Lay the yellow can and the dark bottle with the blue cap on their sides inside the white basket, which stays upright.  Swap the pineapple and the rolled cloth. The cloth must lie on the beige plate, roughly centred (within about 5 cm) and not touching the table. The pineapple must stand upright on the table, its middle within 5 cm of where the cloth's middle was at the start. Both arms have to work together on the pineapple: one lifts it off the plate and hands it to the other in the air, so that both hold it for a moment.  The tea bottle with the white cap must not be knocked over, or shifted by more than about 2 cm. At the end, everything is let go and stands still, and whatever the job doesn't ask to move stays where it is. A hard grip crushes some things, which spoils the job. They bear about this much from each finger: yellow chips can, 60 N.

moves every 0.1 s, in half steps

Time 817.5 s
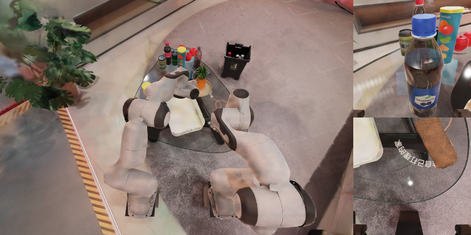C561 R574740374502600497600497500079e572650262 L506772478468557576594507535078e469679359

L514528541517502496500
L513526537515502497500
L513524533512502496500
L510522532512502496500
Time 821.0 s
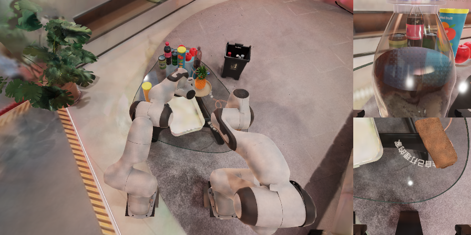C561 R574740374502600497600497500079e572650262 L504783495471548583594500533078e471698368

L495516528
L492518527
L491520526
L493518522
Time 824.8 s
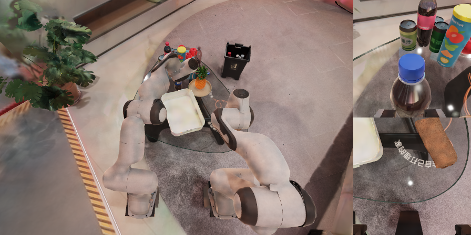C561 R574740374502600497600497500079e572650262 L506759493472582550588501547025e464691367

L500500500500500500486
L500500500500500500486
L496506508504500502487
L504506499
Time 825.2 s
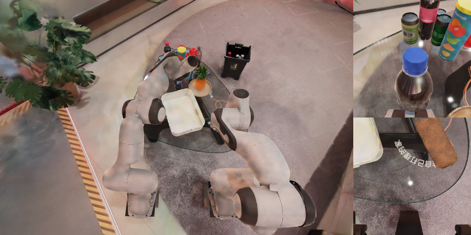C561 R574740374502600497600497500079e572650262 L506758492473584547588502547008e463689366

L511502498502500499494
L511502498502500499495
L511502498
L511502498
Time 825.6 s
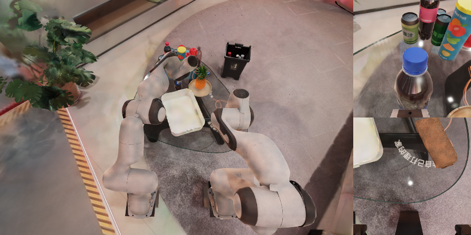C561 R574740374502600497600497500079e572650262 L506758492473584547588502547000e463689366

L511514495506500501540
L509528492511502502540
L504548488522504507540
L500558486527506511540
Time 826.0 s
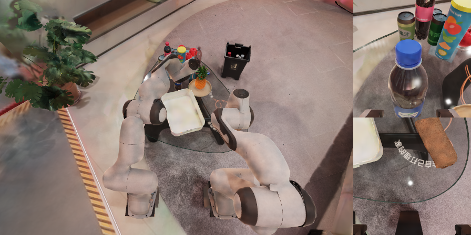C561 R574740374502600497600497500079e572650262 L508762491474581552589500545053e464689366

L496556481528506512533
L496540481523506509518
L494524485523506509500
L492514488523508509500
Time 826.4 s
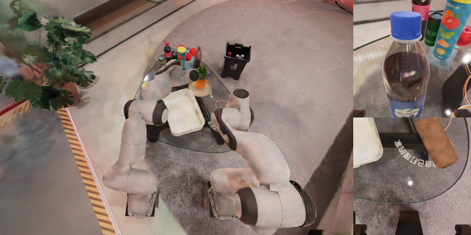C561 R574740374502600497600497500079e572650262 L509770490473574561591499542077e466690366

L490508490520508508500
L491508487517508508500
L493506486517506508500
L491502487516506506500
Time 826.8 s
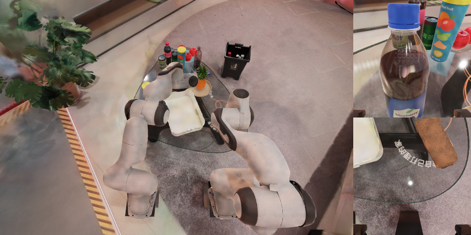C561 R574740374502600497600497500079e572650262 L509774490474569568593498538077e467690366

L491502487516506506500
L492502488516508506500
L490498490513506505500
L490494490509502503500
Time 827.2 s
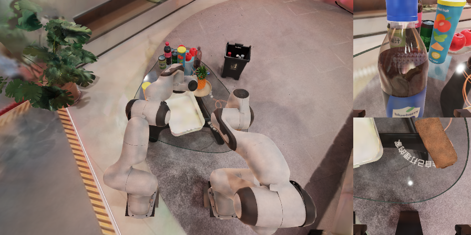C561 R574740374502600497600497500079e572650262 L508776489475565572594498535077e468690365

L492490491507500503500
L492488491
L492488491
L492488491
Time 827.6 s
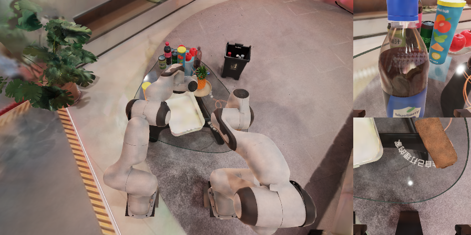C561 R574740374502600497600497500079e572650262 L508775489474564573594498535077e468690365

L493488490
L496490491
L497494492
L499498496
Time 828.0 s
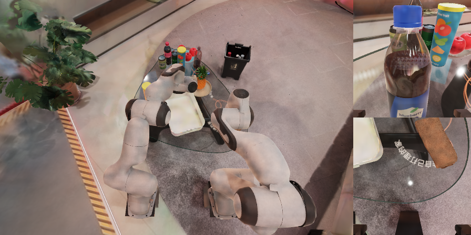C561 R574740374502600497600497500079e572650262 L507774488474562574594498535077e468688364

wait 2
L502504503
L501502504
L501502504
L501502504
L501502504
L501502504
L501502504
L496516519
L491528536
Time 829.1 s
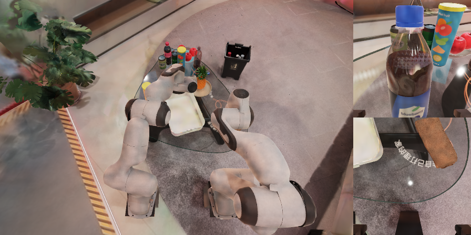C561 R574740374502600497600497500079e572650262 L507774488474562574594499535077e468688364

L488542550
L488548560
L490550560
L495540549
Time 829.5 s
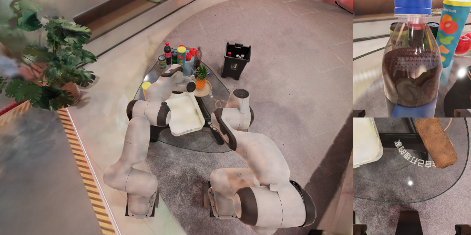C561 R574740374502600497600497500079e572650262 L505779493473562574593498536077e468694367

L495532545
L496524539
L494520538
L494520533
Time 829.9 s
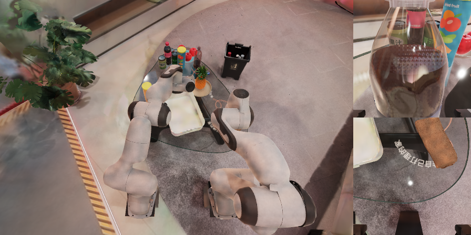C561 R574740374502600497600497500079e572650262 L504782496473561575594498535077e468699369

L494520531
L493520529
L493520529
L494520526
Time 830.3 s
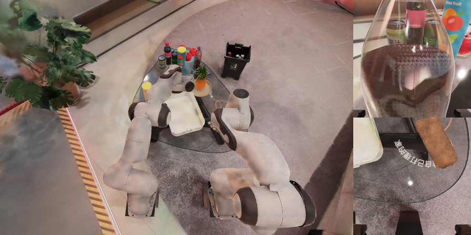C561 R574740374502600497600497500079e572650262 L503784499473560575594498535077e468703370

L493516522495502496500
L495514518495502496500
L497510514493500497500
L497508514
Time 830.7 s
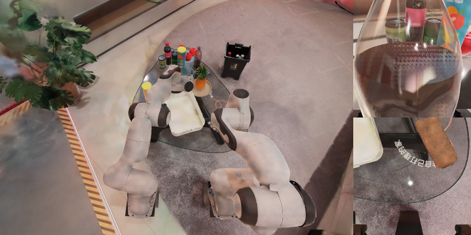C561 R574740374502600497600497500079e572650262 L503785500474561575594498534077e468704371

L499508513
L498508511
L500508510
L497508507
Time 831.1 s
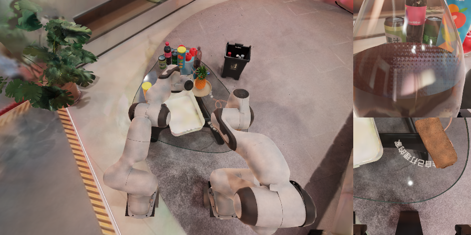C561 R574740374502600497600497500079e572650262 L503785501474562574594498535077e468706371

L498504504
hold
hold
L503496498
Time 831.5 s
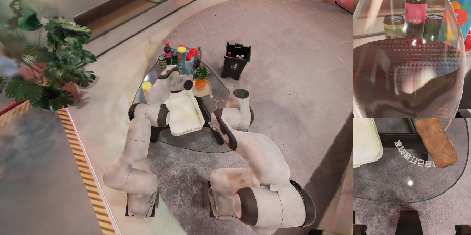C561 R574740374502600497600497500079e572650262 L502786502475563573594498534077e467707372

L501496497
L501498497
hold
hold
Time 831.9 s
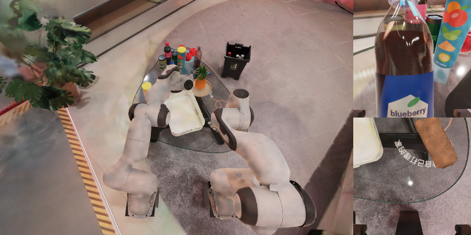C561 R574740374502600497600497500079e572650262 L503786502474563573594498535077e467707372

hold
hold
hold
hold
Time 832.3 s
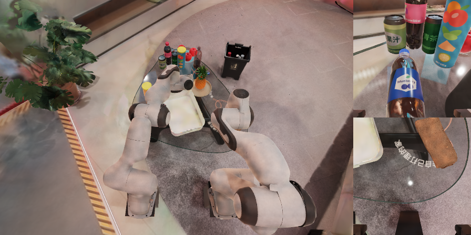C561 R574740374502600497600497500079e572650262 L503786502474563573594498535077e467707372

L498506497495500493500
L495514496488498486500
L491526494477498474500
L487536495471496464500
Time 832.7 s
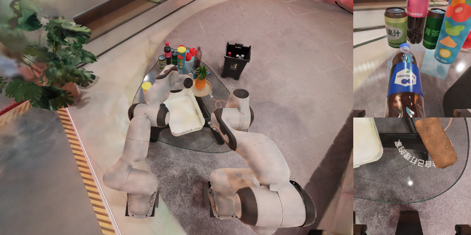C561 R574740374502600497600497500079e572650262 L503787501476567570593496536077e466707372

L479544498468496461500
L477548501469496458500
L482550512480498468500
L488552525489500476500
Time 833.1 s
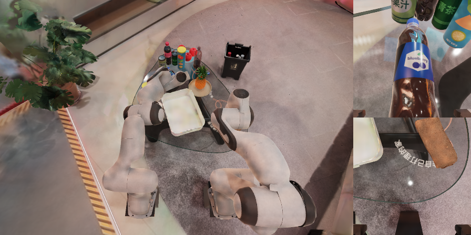C561 R574740374502600497600497500079e572650262 L499793500488582555590486541077e459711374

L497550534497500485500
L505546535500500490500
L507540534503500493500
L505526528504500495500
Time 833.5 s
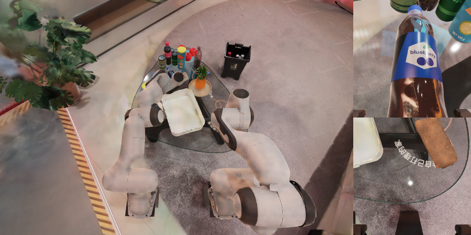C561 R574740374502600497600497500079e572650262 L499800502491584554589483541077e458719375

L504518527
L503512525
L503512525
L503512522
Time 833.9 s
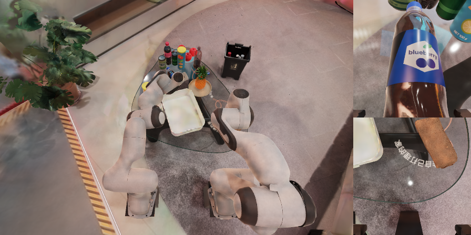C561 R574740374502600497600497500079e572650262 L499802504492584554589482541077e459725375

L503514522
L502516520
L501512519
L501508516
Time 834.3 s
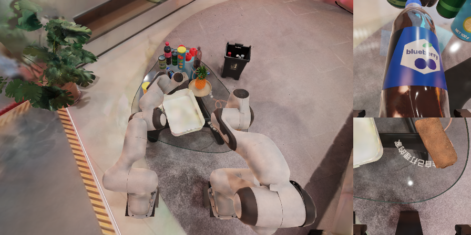C561 R574740374502600497600497500079e572650262 L499804506492584554589482541077e461729375

L501504512
L501500512
L501498509
L501498509
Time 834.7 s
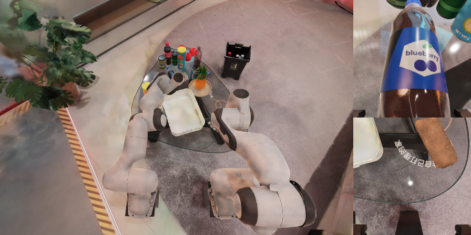C561 R574740374502600497600497500079e572650262 L499804507492584554589482541077e461731375

L502500506
L501502504
L501504502
hold
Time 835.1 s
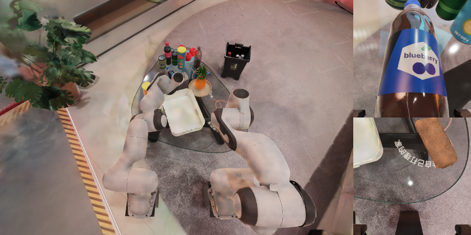C561 R574740374502600497600497500079e572650262 L499804507492583555589481541077e462733375

hold
hold
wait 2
L499500498500500500491
L499500498500500500491
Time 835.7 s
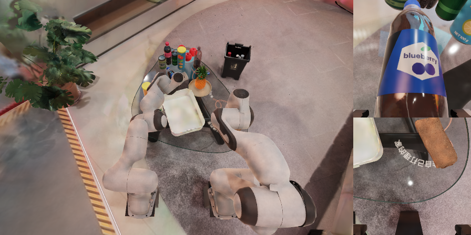C561 R574740374502600497600497500079e572650262 L499804507492583555589481541068e462733375

L499500498500500500483
L499500498500500500483
L499500498500500500483
L499500498500500500483
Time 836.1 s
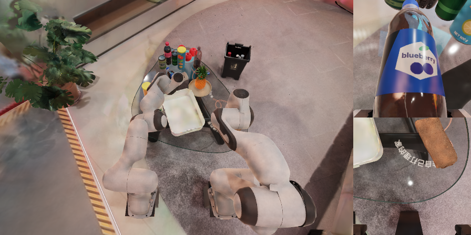C561 R574740374502600497600497500079e572650262 L499804507492583555589481541062e462733375

L499500498500500500491
L499500498500500500491
L501492497500500500491
L499482496
